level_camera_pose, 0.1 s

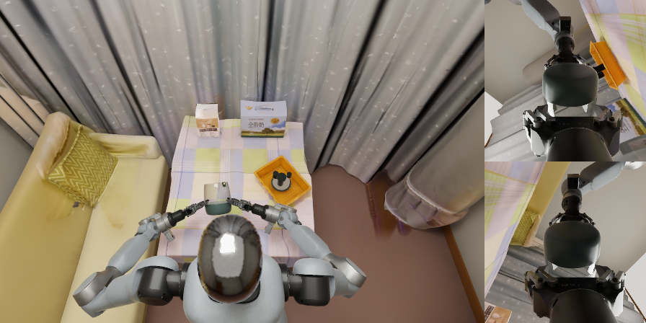R -75 1229 583, -95 -17 26, 1 -86 -52, 90. L -165 1230 574, 90 -17 40, -7 86 51, 90. Camera 1425, 0 84 54, 100 1 0
R481807396405483526501414448090 L459808393590483540493586551090

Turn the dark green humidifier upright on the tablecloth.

R478812393401488506504431428086 L459811392597488521493569572086
